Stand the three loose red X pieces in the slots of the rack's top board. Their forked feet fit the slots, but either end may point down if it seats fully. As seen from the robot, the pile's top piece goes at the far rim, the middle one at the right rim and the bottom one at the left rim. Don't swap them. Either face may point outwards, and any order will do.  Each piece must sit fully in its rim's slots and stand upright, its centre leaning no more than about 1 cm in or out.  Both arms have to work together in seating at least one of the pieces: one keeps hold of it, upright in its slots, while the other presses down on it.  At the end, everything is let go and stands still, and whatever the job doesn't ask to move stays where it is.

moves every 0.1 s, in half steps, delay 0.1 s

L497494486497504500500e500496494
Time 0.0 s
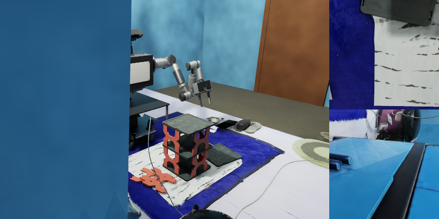C520 R416656567563537432524407472092e306630659 L577654690522595478427501431092e548644727

L485472443486518501500e500488476
R500496497 L470442394472534498500e501474457
L448410355460548499500e502462442
L422378334453560498500e501450428
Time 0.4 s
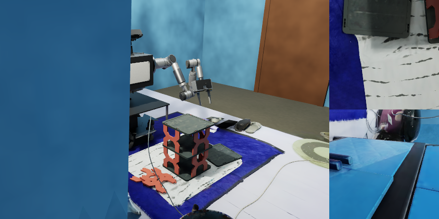C520 R415656567563537432524407472092e306629659 L572646674517591462416493447092e549640722

L392346334447568495500e498438422
L362320349443572494500e495430422
L340306381443572494500e491426427
L329308420446570494500e489424433
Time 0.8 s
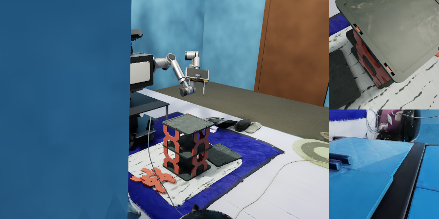C520 R415656567563537432524407473092e306629659 L551618643494572431401485493092e549629708

L332322455450564495500e485428443
L351350485460554496500e485436454
L384390505471542496500e487450467
L430434509483524498500e491470481
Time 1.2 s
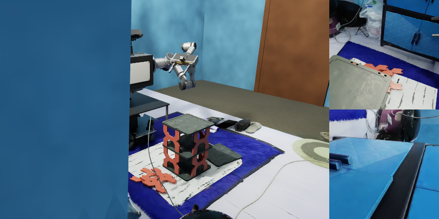C520 R415656567563536432524407473092e306629659 L514578631457544421412497547092e546613695

L472474504492508500500e494490492
L494492500
L497496500
L496496502
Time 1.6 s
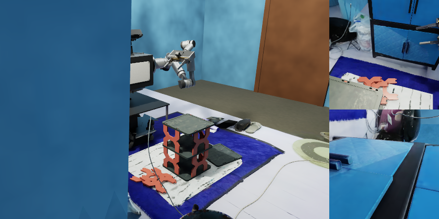C520 R415656567563536432524407473092e307630659 L508573632451539422415500553092e546610693

L497498500
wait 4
R503504500503502497500e507506501
R508512497510508492500e519522503
R518522495519514488500e537542504
R529530494528518482500e558558504
R542530498533524476500e575568504
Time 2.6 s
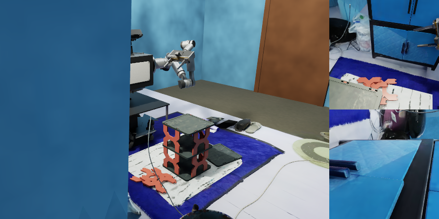C520 R418660566561539431515409461092e312636660 L508572632451539422415501553092e545610693

R555528502538526473500e591572499
R571522505542526468500e604572493
R584514512542526466500e614566488
R591502519542524466500e617556485
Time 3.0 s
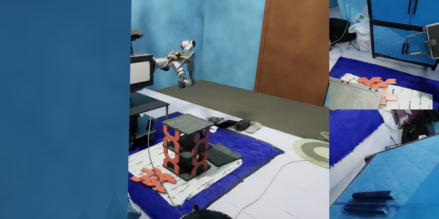C520 R431666568557548433486425435092e332651659 L508572632451539422415501553092e545610693

R593490526541520467500e618544481
R592480530537518471500e612532478
R585474529531516475500e604522478
R569470525525512479500e583512484
